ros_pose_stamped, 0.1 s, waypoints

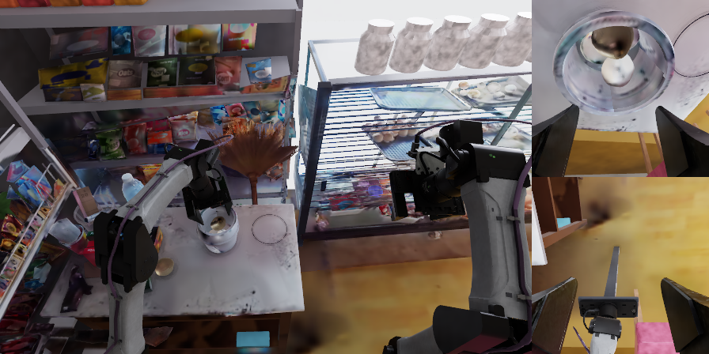R 271 -356 304, 45 1 -89, 0 -100 -1, 87. L 399 151 144, 19 -7 -98, 29 -95 13, 80. Camera -106 -11 825, 70 0 -71, -2 -100 -1
right_pose: {position: {x: 0.2706, y: -0.3561, z: 0.3037}, orientation: {x: -0.973, y: 0.002, z: -0.232, w: 0.004}}
right_gripper: {position: 0.0870}
left_pose: {position: {x: 0.3987, y: 0.1510, z: 0.1437}, orientation: {x: 0.983, y: 0.152, z: 0.088, w: 0.051}}
left_gripper: {position: 0.0799}

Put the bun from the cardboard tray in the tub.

right_pose: {position: {x: 0.2704, y: -0.3559, z: 0.3038}, orientation: {x: -0.973, y: 0.002, z: -0.232, w: 0.004}}
left_pose: {position: {x: 0.3631, y: 0.1949, z: 0.1494}, orientation: {x: 0.993, y: -0.093, z: 0.059, w: 0.036}}
left_gripper: {position: 0.0846}
